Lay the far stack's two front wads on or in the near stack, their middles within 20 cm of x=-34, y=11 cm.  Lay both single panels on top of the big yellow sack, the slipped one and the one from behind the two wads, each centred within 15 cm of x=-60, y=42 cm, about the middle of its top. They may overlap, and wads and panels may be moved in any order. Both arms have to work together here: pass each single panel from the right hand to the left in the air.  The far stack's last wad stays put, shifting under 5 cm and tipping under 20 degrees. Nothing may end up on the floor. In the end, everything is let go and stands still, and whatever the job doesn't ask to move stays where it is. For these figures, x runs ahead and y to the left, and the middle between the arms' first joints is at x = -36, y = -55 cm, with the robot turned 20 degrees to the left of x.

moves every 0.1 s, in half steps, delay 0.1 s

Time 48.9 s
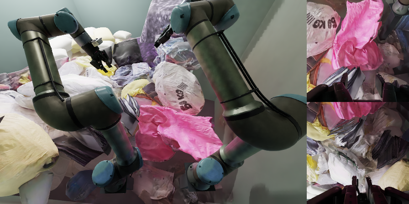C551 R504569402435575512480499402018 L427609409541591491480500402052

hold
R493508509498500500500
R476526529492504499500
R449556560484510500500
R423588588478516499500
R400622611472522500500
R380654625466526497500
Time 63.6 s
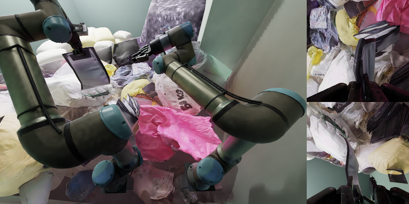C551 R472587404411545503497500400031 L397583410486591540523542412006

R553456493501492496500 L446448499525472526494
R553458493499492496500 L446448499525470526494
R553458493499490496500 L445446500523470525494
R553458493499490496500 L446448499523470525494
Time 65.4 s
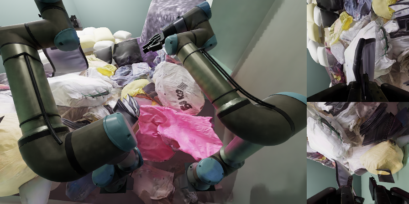C551 R488574402413548495506500400031 L380568410452572550532567433006

L393510487516482502494
L362508475520478505494
L336510461523474505494
L315510440529470508494
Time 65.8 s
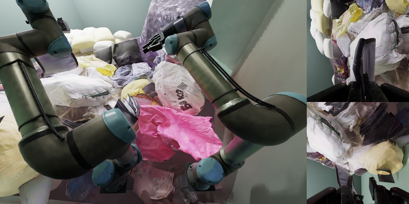C551 R488574402413548495506500400031 L361569408445566552537575445006

L300508416531466512494
L294508386530466516494
L296508358530464518494
L307508334527464522494
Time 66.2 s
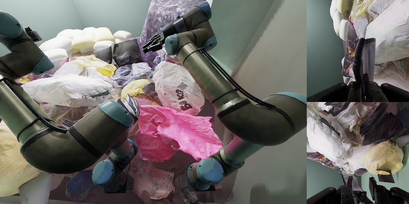C551 R488574402413548495506500400031 L325570392430551550539586468006

L322508312525464526494
L347508295520466529494
L372508284518466531494
L403508285514468530494
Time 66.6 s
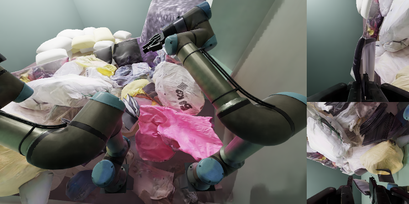C551 R488574402413548495506500400031 L294571358413531539529595489006

L428508290510470530494
L453508304506472527494
L472510324505474525494
L488510351501478522494
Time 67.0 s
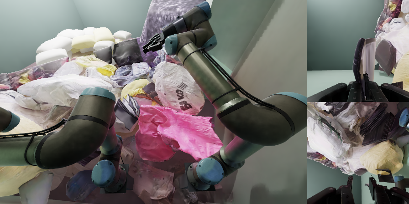C551 R488574402413548495506500400031 L282572322403511523512599499006

L499510379500482518494
L504506410498488514494
L504504444499492508494
L501504476
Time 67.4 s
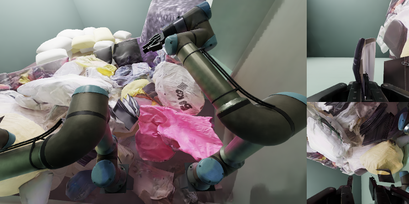C551 R488574402413548495506500400031 L281574301401501513501600500006

L501502494
L500504498
L500504498
hold
hold
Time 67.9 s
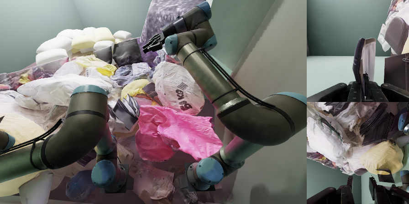C551 R488574402413548495506500400031 L281574299401500512500600500006

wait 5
L496514499
L486550496
L478602495
L477648495
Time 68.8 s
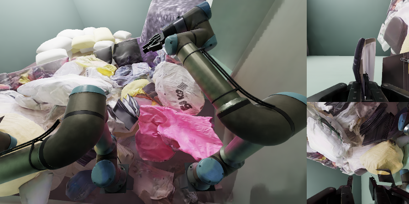C551 R488574402413548495506500400031 L280579299401500512499600500006

L486670498
L500672500
L514658504
L522626505
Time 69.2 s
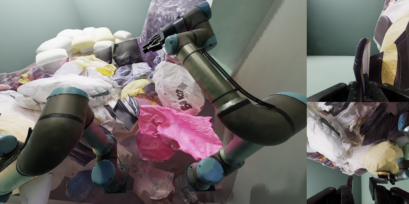C551 R488574402413548495506500400031 L279608298401500512499600500006

L518582504
L510536503
L500512500
hold
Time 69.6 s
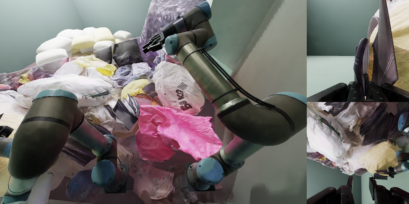C551 R488574402413548495506500400031 L282621299401500512500600500006

hold
hold
hold
L500500500500500500533
L500498500500500500533
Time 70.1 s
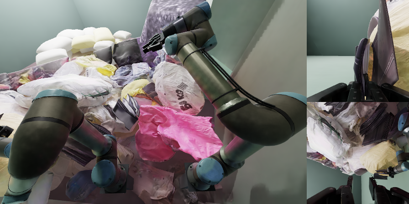C551 R488574402413548495506500400031 L281621299401500512500600500006

L500496500500500500533
L500496500500500500521
L510490499500500500508
L522484499
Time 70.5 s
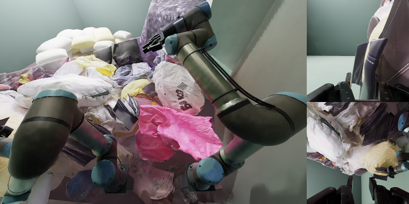C551 R488574402413548495506500400031 L281621299401500512500600500039

L531480496
L531482496
L527484496
L543474498
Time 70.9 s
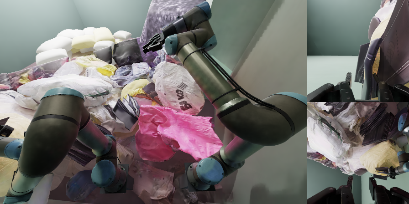C551 R488574402413548495506500400031 L286618298401500512500600500039

L557464498500502498500
L567446527498506488540
L563436555495510479540
L559426587492514471540
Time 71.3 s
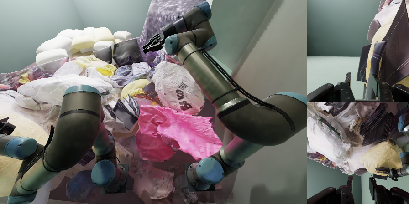C551 R488574402413548495506500400031 L295612300401505514505600499046

L556424593492514469535
L553422598491516466522
L553424596490516468509
L551424596490516468500
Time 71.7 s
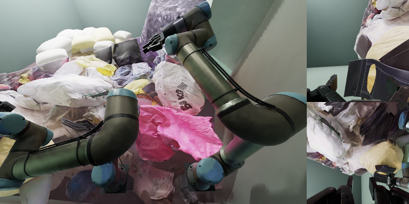C551 R488574402413548495506500400031 L305599317406526522525597493087

L553424596493516467500
L553424596493516467500
L553424596493516467500
L534454563495510479500
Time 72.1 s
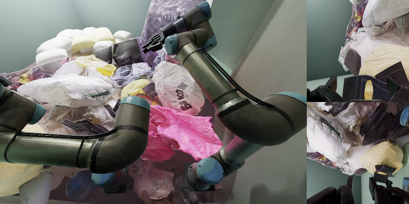C551 R488574402413548495506500400031 L314585334416546529543589485087

L514478528497504492500
hold
hold
hold
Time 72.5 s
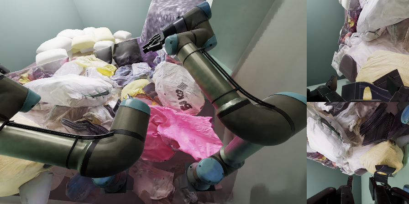C551 R488574402413548495506500400031 L317581339420552531548586482087

hold
L499506508498504498500
L492524531493510493500
L482552568484520486500
L479582610475530478500
L484614647465542473500
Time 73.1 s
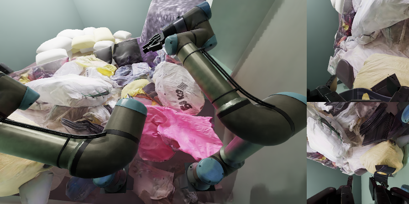C551 R488574402413548495506500400031 L315587347426558534551581473087

L499644684458552470500
L523672713450562469500
L556696734442570468500
L547634654461548478500
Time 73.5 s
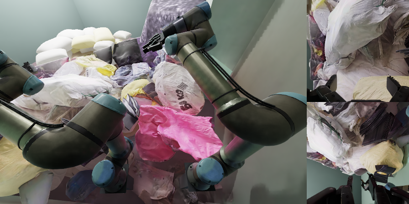C551 R488575402413548495506500400031 L316614380451580535549559436087

L575646658458552480500
L612674669452562479500
L604656656458556482500
L624660636458558484500
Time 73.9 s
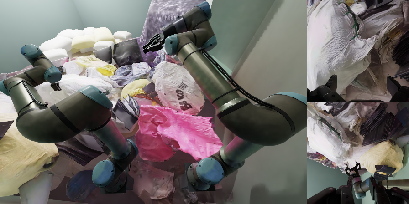C551 R488575402413548495506500400031 L332644412474594523526530408087

L657678635454564485500
L645660621458560486500
L653654594459556488500
L671660580457560488500
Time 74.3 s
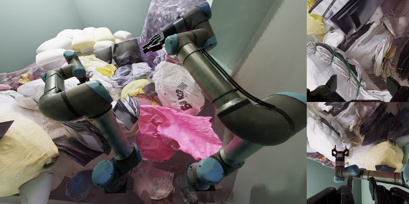C551 R488575402413548495506500400031 L356671433488599505493504400087

L653644574463554491500
L643630548467550491500
L643624532467548493500
L683652536459558492500
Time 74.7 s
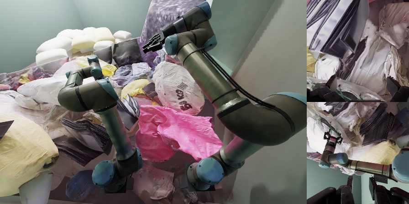C551 R488575402413548495506500400031 L383696444492599485461484409087

L637614515469544494500
L584572506480526495500
L536532501492512499500
L508508501
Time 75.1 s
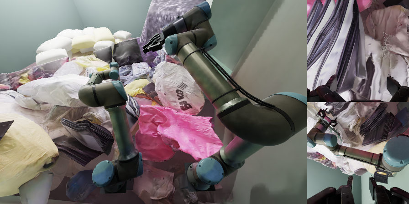C551 R488575402413548495506500400031 L406715447490595470439470427087

hold
hold
hold
L512554502495500503500
L532660500488500511500
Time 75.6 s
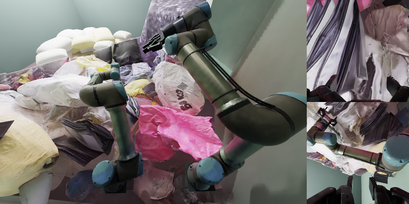C551 R488575402413548495506500400031 L407717448489595470439470427087

L543708494486500514500
L529644492491500509500
L511546493
hold
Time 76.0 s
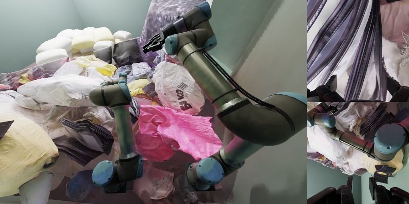C551 R488575402413548495506500400031 L412743447483592464441462429087

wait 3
L497508495
L493514491
L491516491
L491516489
L489516490498500500500
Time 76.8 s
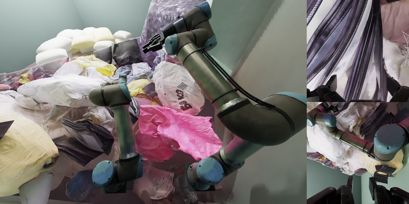C551 R488575402413548495506500400031 L412745446484592464441462429087

L489516488
L489516490
L491518489
L491516489
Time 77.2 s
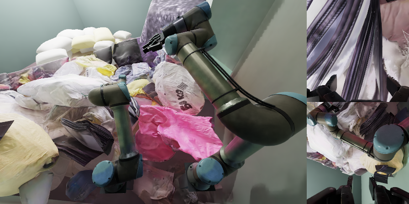C551 R488575402413548495506500400031 L410748444484592463441461429087

L491516489498498500500
L490518486
L489518488
L490510486
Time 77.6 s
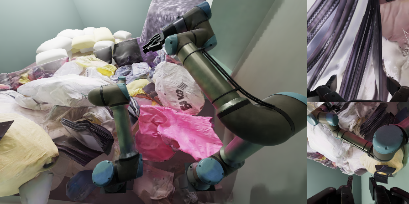C551 R488575402413548495506500400031 L409750442484591462441461429087

L488502486
L486498484
L486492488
L486492486
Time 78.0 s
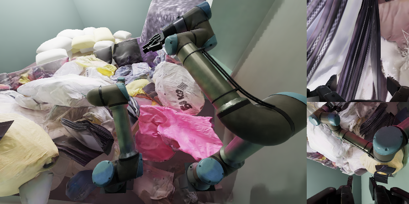C551 R488575402413548495506500400031 L407751439485591462441461429087

L486492486
L492496485
L496498485
L500500486
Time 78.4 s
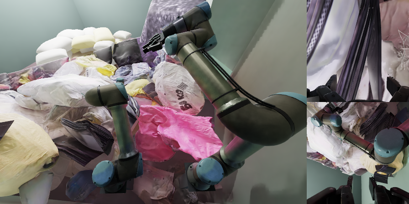C551 R488575402413548495506500400031 L406751436485591462441461429087

L499498490
L501500490
L501500492
L503502492
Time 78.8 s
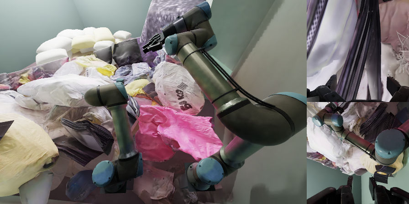C551 R488575402413548495506500400031 L406751434485591462441461429087

L503500494
L503500494
L505500495
L505500497
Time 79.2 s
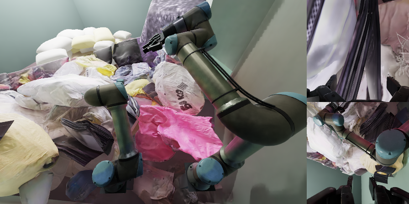C551 R488575402413548495506500400031 L407752433485591462441461429087

L505500497
L503500496
L503500496
L503500496
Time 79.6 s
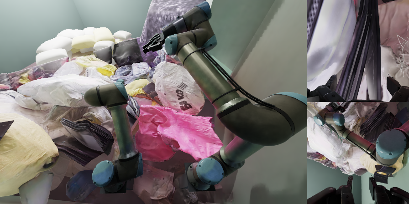C551 R488575402413548495506500400031 L407752432485591462441461429087

L505498497
L505500497
L505498497
L502500498
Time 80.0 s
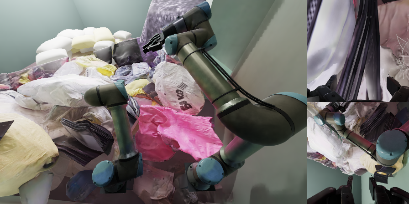C551 R488575402413548495506500400031 L407752431485591462441461429087

L505500497
hold
L505500497500500500460
L502498498500500500460
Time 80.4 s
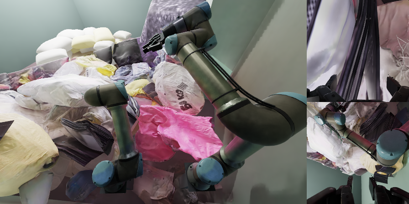C551 R488575402413548495506500400031 L408753430485591462441461429087

L502498500500500500460
L500498500500500500460
L500500500500500500460
L500500500500500500460
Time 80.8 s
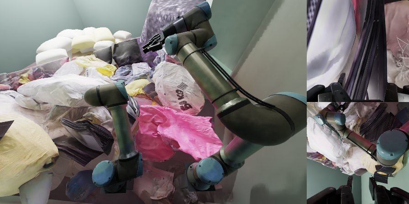C551 R488575402413548495506500400031 L408753430485591462441461429059

L500500500500500502460
L500500500500500502460
L506480503
L509462505
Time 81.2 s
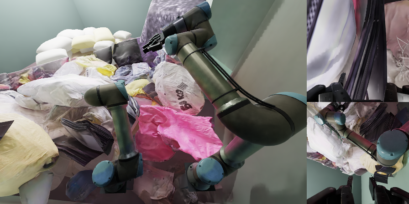C551 R488575402413548495506500400031 L408752430484591462441460429058

L513444506
L511442508
L514430502
L514418500
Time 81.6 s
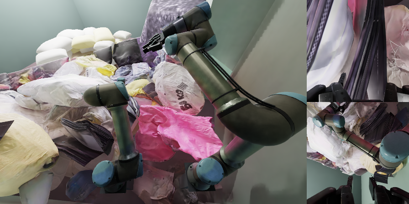C551 R488575402413548495506500400031 L410744430484591461441460430058

L519390495
L519376491
L520362489
L520362487
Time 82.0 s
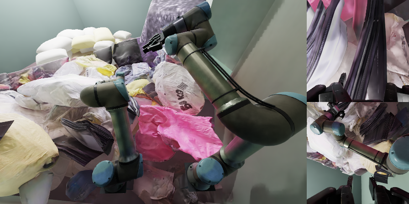C551 R488575402413548495506500400031 L413725429484591461441460430057

L520362487
L520364487
L514364484
L509364477502500498490
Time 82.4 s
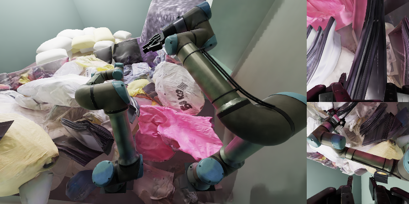C551 R488575402413548495506500400031 L416701426484591461441460430057

L491372460503496496490
L475380448503494492490
L449396432503490490490
L438408423506490489490
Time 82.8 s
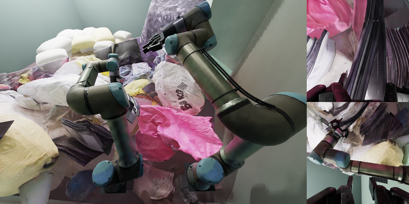C551 R488575402413548495506500400031 L414679418488592462442463428057

L429420415506488489490
L429420415506488489490
L429422415504488488490
L429422415503488490490
